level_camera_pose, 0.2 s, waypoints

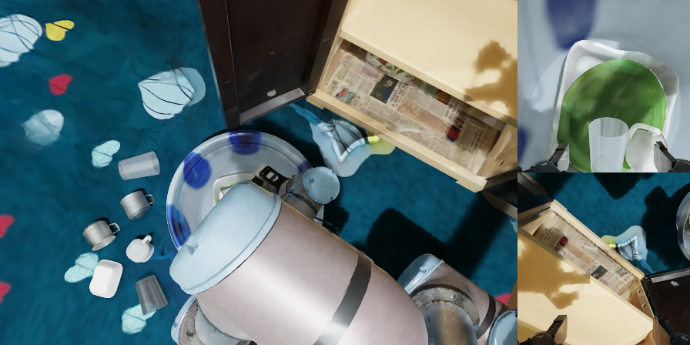R 463 479 237, -10 88 46, -99 -3 -17, 87. L 19 982 158, -36 93 3, -90 -34 -27, 87. Camera 1101, 0 97 25, 100 0 0
R616620309490588546401497483087 L505745289464593503410466473087

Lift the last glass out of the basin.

R616620309490588546401497483088 L501755290462592499411463473088
